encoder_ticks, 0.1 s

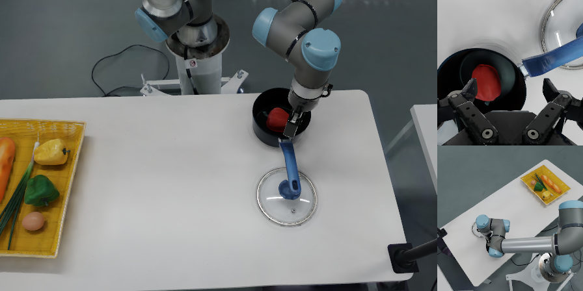R joints 164 -101 -106 -63 89 -19, 275 474 139, 0 1 -100, 100 6 0, 88. Camera 821 528 1009, -40 -21 -89, -47 88 0
3915,899,841,1335,3066,1832,88

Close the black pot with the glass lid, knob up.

3864,809,956,1308,3066,2074,88
